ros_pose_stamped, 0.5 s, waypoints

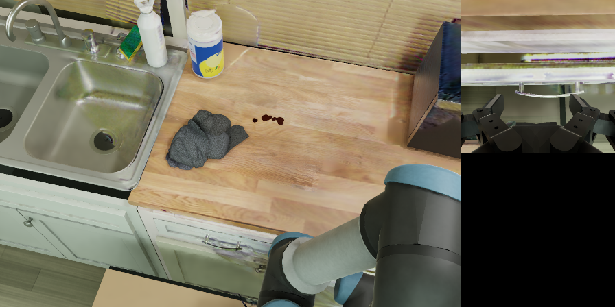R 208 -259 -44, 34 0 -94, 0 -100 0, 85. Camera -162 64 1173, 49 11 -87, 23 -97 0
pose: {position: {x: 0.2075, y: -0.2589, z: -0.0441}, orientation: {x: -0.985, y: 0.000, z: -0.173, w: 0.001}}
gripper: {position: 0.0849}

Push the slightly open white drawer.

pose: {position: {x: 0.2132, y: -0.2586, z: -0.0711}, orientation: {x: -0.985, y: -0.001, z: -0.173, w: 0.001}}
